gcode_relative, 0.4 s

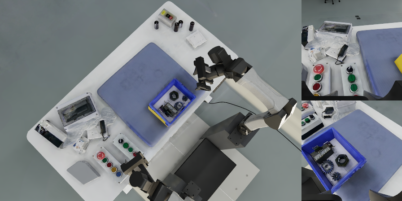R 349 -198 234, 47 53 -70, 74 -67 -2, 74. L 331 272 194, 85 -15 -50, -18 -98 0, 51. Camera 268 211 1292, 16 -17 -97, -73 -68 0

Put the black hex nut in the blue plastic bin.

T1 G91 G1 X-6.4 Y-24.7 Z0.3 A0.4 B-0.4 C-6.7 S73.6
T2 G91 G1 X0.0 Y0.0 Z0.0 A0.0 B0.0 C0.0 S50.2
